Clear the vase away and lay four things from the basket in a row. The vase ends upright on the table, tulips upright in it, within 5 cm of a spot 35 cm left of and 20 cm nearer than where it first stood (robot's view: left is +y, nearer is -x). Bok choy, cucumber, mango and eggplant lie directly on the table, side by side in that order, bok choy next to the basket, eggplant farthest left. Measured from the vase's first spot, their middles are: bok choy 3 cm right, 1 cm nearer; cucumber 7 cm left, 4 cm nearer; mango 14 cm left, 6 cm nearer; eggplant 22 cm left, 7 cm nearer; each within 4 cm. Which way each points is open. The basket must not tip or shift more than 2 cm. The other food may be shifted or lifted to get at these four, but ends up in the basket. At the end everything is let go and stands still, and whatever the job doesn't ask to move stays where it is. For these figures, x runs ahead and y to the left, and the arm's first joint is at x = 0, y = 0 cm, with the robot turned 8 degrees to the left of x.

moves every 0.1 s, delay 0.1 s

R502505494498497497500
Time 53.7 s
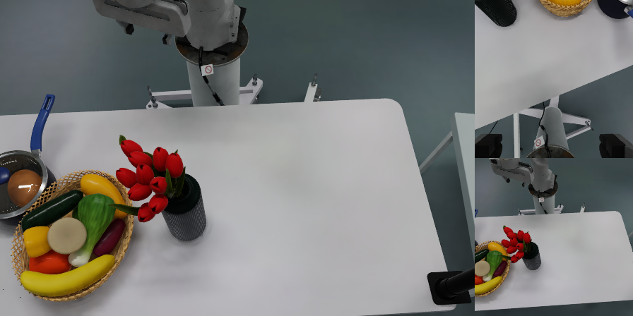C561 R454669420500600501405500532078e489585529

R505511488497494494500
R509523476494488488500
R512530467492483484500
R514538458489480480500
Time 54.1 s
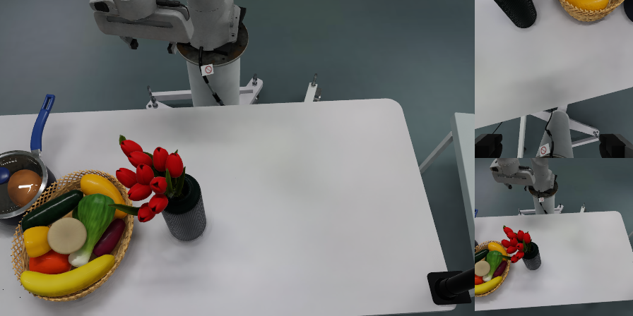C561 R457675413512599495403513518078e484583522

R515541453487478479500
R514544450482481484500
R512541452480486490500
R508527471486493496500
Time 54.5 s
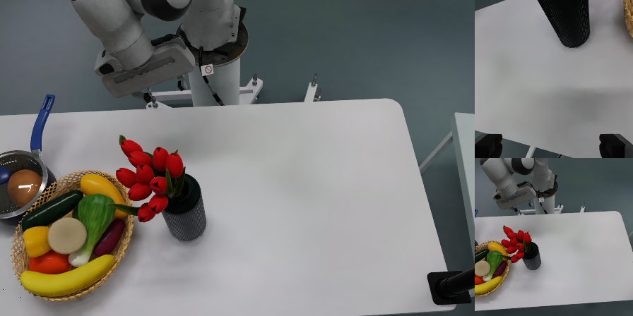C561 R463692394539590482408537484078e473579497

R505525473485497501500
R504523471481498503500
R505526477485499502500
R502522479487501504500
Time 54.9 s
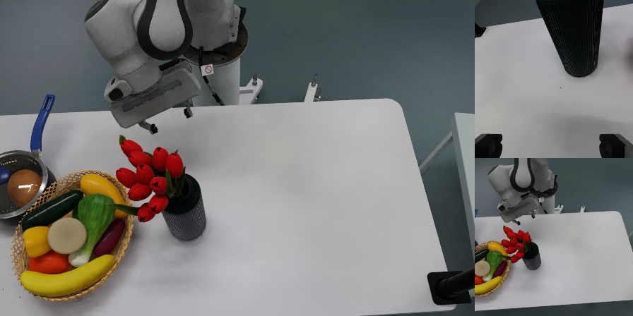C561 R466703383540584464410531470078e475580480

R499509484488502504500
R502516485487503505500
R503516487490502505500
R500516483487504506500
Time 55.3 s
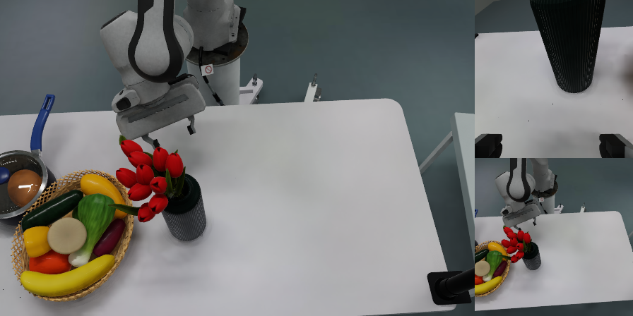C561 R467709376534579449407520468078e479583469

R500511488490503505500
R500515485486504507500
R501512489490503506500
R500517484485506508500
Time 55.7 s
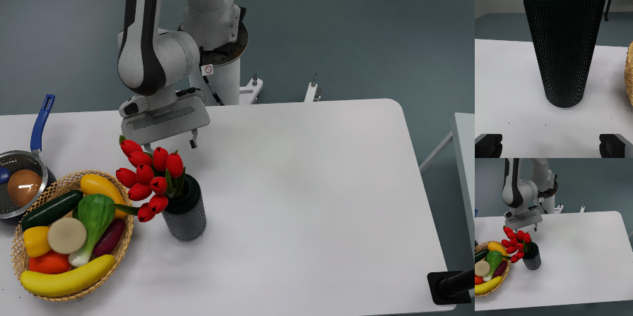C561 R467716370524570433404505471078e482588459

R500520479481507510500
R499520481482507510500
R500518488489505507500
R500503493495502503500
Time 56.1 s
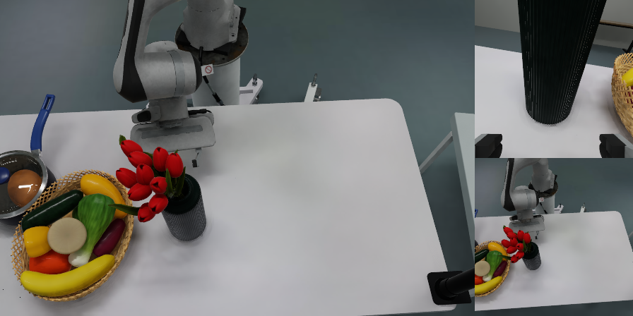C561 R467722364511557419403489479078e486593451

R498499498
R499500500
hold
hold
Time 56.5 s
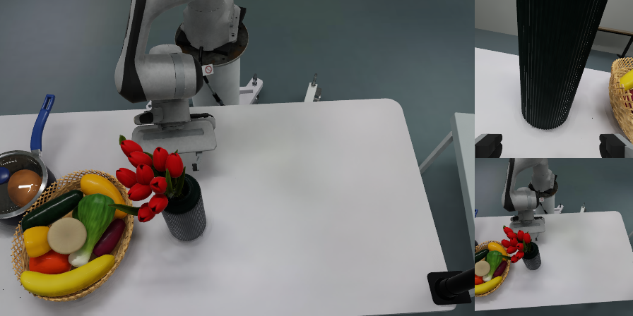C561 R467723363509555417403487481078e487594450

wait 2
R502502491499499501500
R504504481498499501500
R507508469497500502500
R509510464496500502500
R508507469497500502500
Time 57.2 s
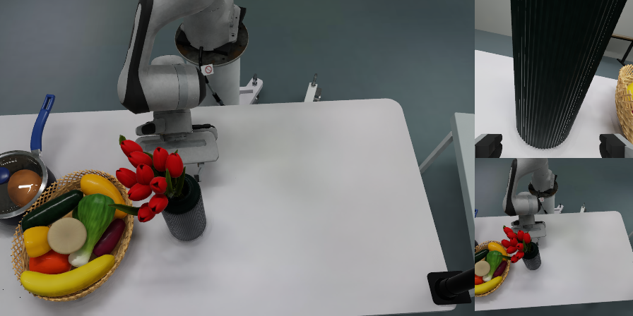C561 R470725352509551414404483480078e489598445

R504504478
R505500482500494500500
R509500481500487500500
R512502479500479499500
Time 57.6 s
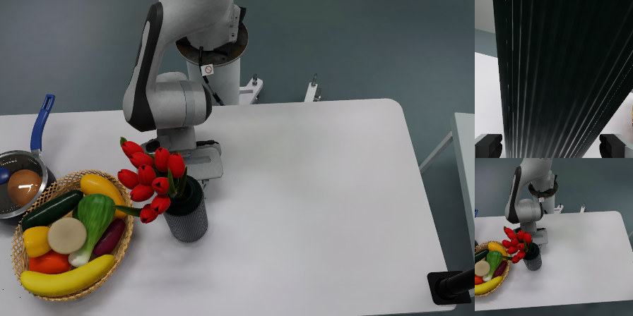C561 R473725344514550415405481474078e491602440

R515503478500475498500
R520502478500472496500
R522502479499471496500
R525501483498470495500
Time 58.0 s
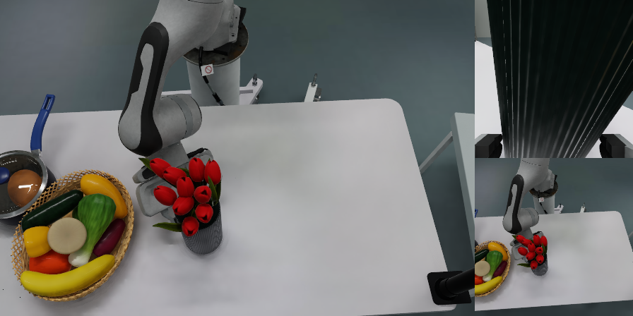C561 R480725335546548426422483440078e488608435

R527502485498470495500
R529501488499469494500
R531501490500468494500
R532502495500471494500
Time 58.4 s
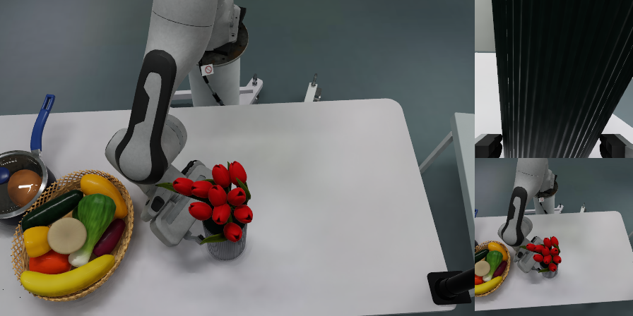C561 R494725329581541459461485409078e485617428

R533502498501475495500
R537502504501483497500
R538500506501489499500
R539500509501492500500
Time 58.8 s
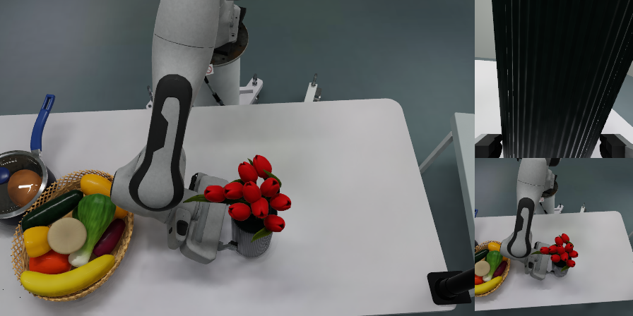C561 R507725330591537482486487402078e485624424

R538500509501492500500
R537500508501492500500
R537500508500492500500
R538501508501491500500
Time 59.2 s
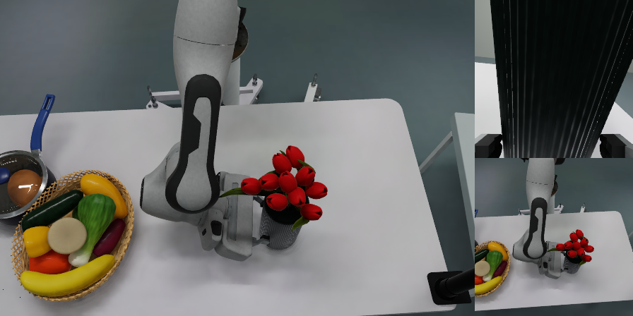C561 R524725334592538493498487401078e490625424

R538501508501492500500
R537501507501492500500
R537501507501492500500
R538501507501491500500
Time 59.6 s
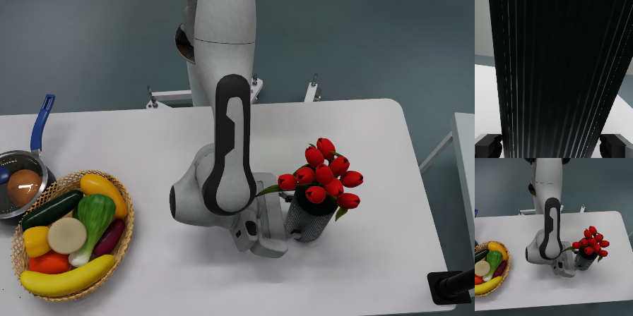C561 R540725337592538505511488401078e495626424

R538501507501492499500
R538501507501492499500
R537501507501492500500
R538501507501491500500
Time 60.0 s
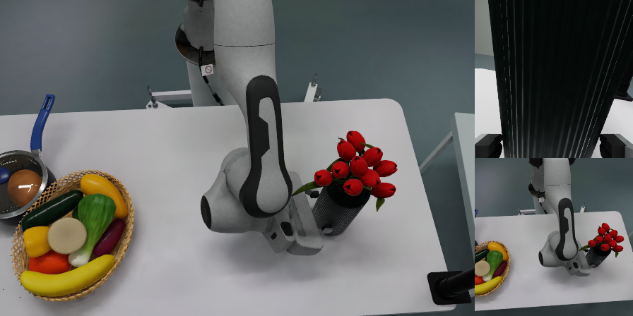C561 R557725341591538517523489403078e501630424

R538501507501492500500
R530502506501494500500
R522501504500495500500
R509500501
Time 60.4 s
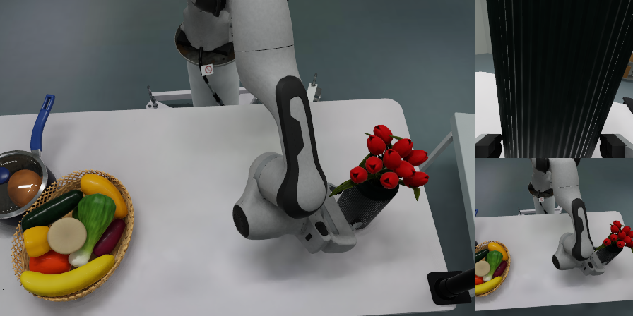C561 R571725344588538527533490406078e505634424

hold
hold
hold
hold
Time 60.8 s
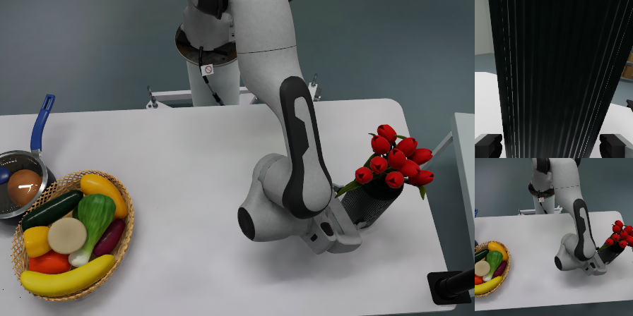C561 R572725344588538529535490407078e506635424

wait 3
R490498496
R480496493
R460492487501501501500
R449488484501503501500
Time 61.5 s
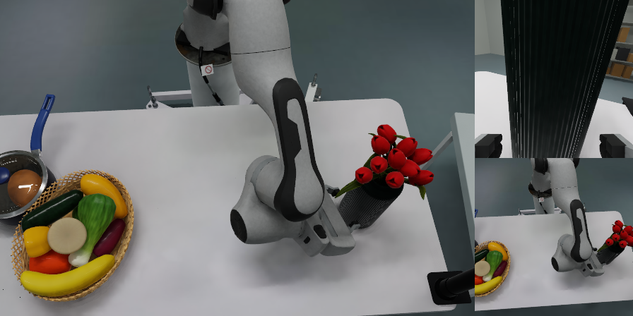C561 R566724341588538528534490407078e503634423

R441484486504509505479
R439484491506514509479
R442483499507520514494
R444483502509525516507
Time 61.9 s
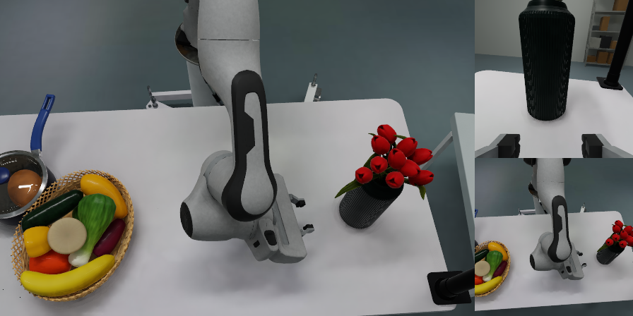C561 R541718335588545516518499402053e495626425

R446484506509528518500
R448485506509528518500
R450485506510528518500
R448485506510528517500
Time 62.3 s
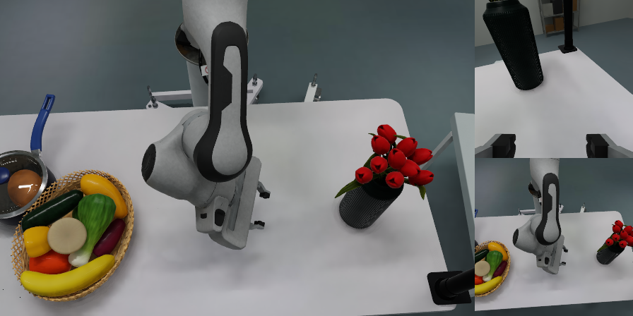C561 R517712335574566489475513404057e493608436

R446485506510528517500
R446485507510528517500
R446486506510528516500
R445488507510529514500
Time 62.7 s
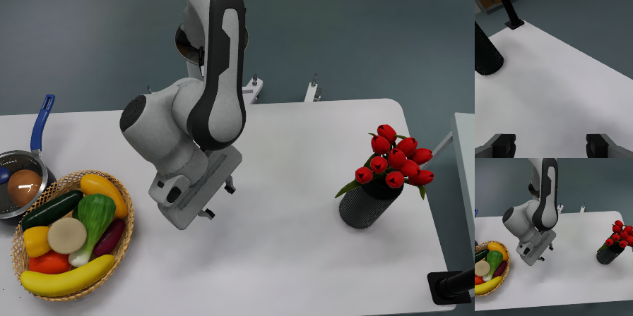C561 R493705337547584474434515427057e493598445

R441491507510531512500
R440492506509532510500
R440495506508532507500
R439498506507532505500
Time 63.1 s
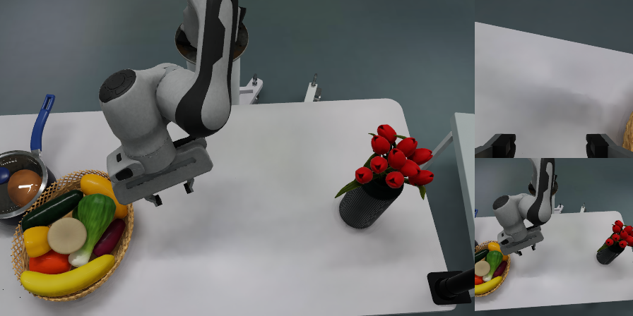C561 R467702339520594470406510468057e493596448

R438502506506533503500
R439502504504534501500
R440505504502534499500
R439508504501533497500
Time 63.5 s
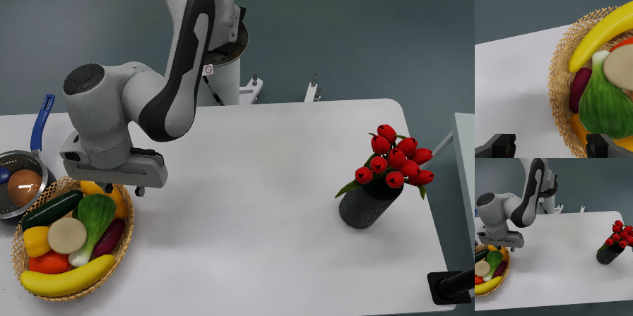C561 R440702341502596472402508520057e492599444

R440510503500533496500
R440509502499533496500
R448507502499529496500
R456506502499525496500
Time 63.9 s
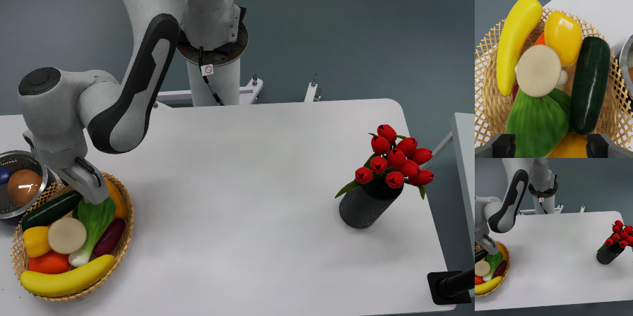C561 R414707343493596473425513565057e487606436

R471503500499517498500
R481503500500510499500
R493501500500505499500
R497499500
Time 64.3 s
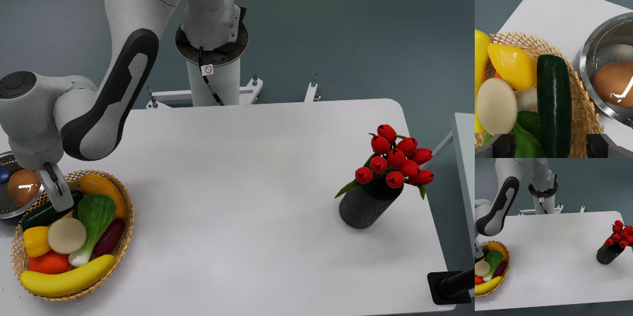C561 R402709344490596474442515580057e483611432

hold
hold
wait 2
R502505501499498504500
R503511502499496508500
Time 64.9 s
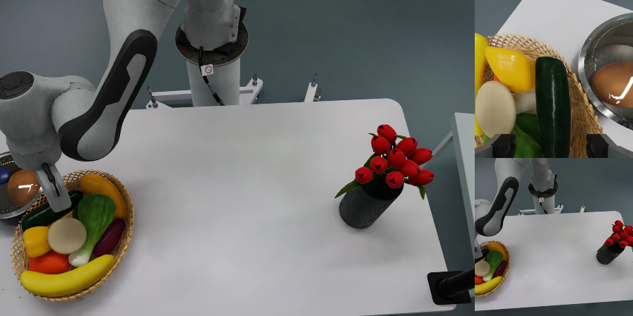C561 R402708344490596474441515580057e483612431

R503524499498496509500
R500532495499497507500
R494529493499498503500
R493521492
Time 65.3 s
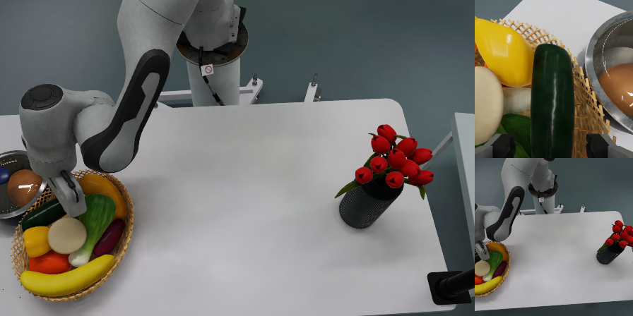C561 R403719343481594472436510576057e485616429

R494513493
R496513495
R499509496500500501495
R499503498500500501495
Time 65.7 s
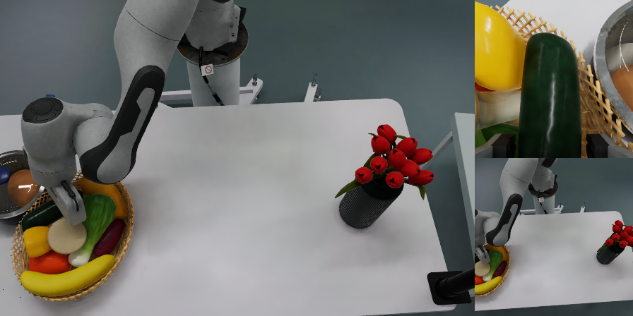C561 R401725341481594472436510576054e482621426

R500499499499500500490
R499499500500500500490
R500499500500500500490
R499499500500500500490
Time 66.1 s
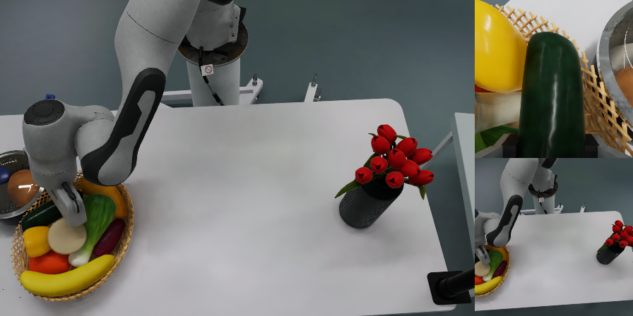C561 R401725341481594472436510576043e482622425

R500499500500500500490
R500500500500500500495
R500500500500500500495
R500491500500500500495
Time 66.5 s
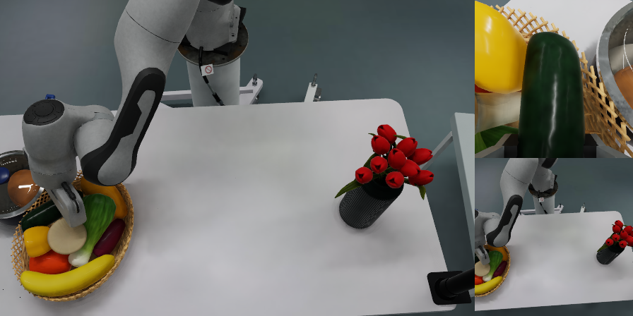C561 R401725341481594472436510576042e482621425

R500481500500500500505
R501472501
R504471501
R508476501
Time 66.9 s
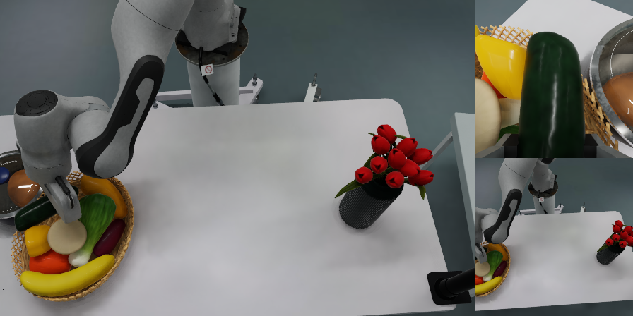C561 R401717340481594471436510576042e483617428

R511480501
R507490501
R502497501
R498502501
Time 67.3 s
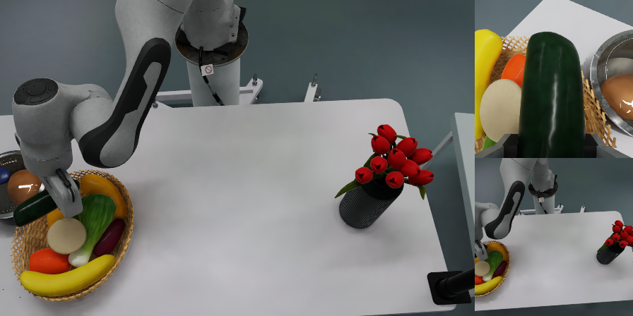C561 R404710340481594471436510576042e485612431

hold
hold
hold
R508497500500498500500
R517493500501496500500
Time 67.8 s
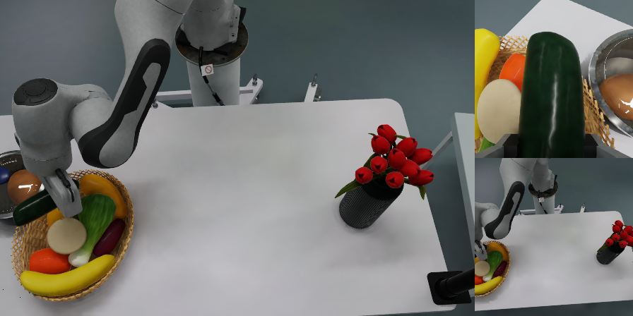C561 R404710340481594472435510575042e486611432

R534485502502493501500
R544479504503491501500
R556482505504489501500
R559487506505488501500
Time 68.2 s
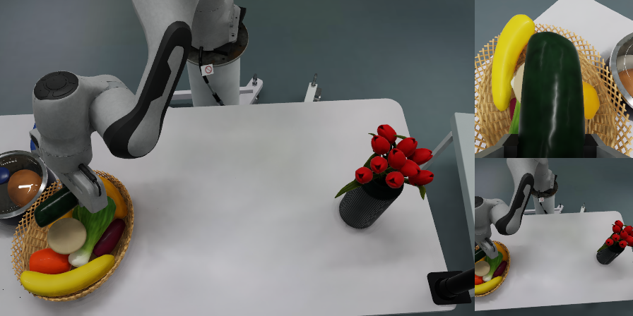C561 R419704340484595472426507567042e491606437

R560499506505487502500
R560506505504487502500
R557516505504487502500
R556521504504487501500
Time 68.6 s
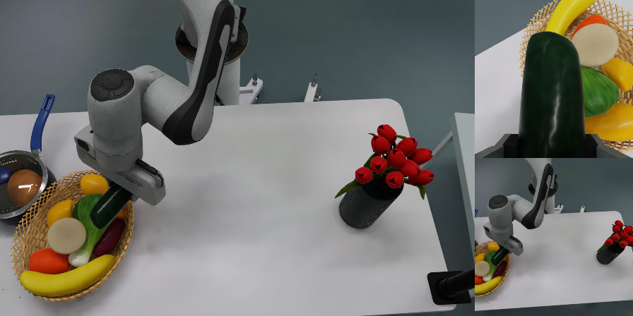C561 R446704342487596476414501551042e499601444

R554524503504487501500
R554524502503487502500
R552526502503488502500
R550527503503489501500
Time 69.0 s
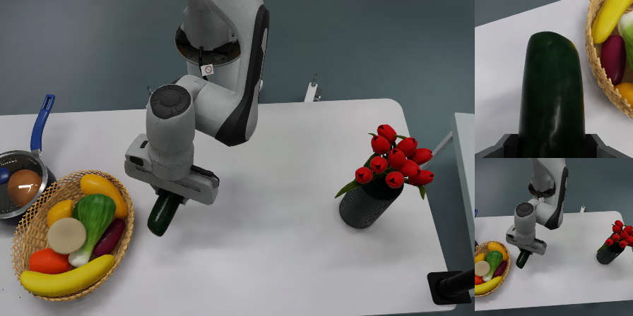C561 R470714343490597480405497532042e506603445

R539527502502492501500
R532527500502494501500
R527530500501495501500
R527530499501496500500
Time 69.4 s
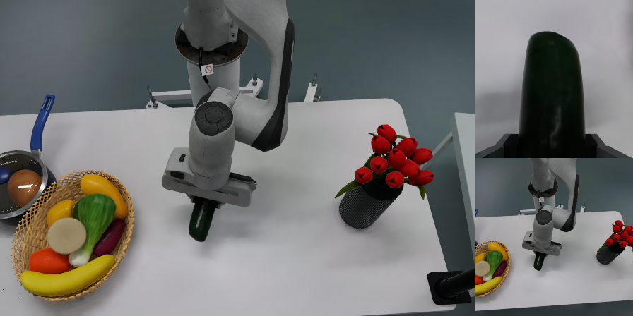C561 R487726344490598482402494520042e512608443

R516525500
R508518499
R501513499
R502513499
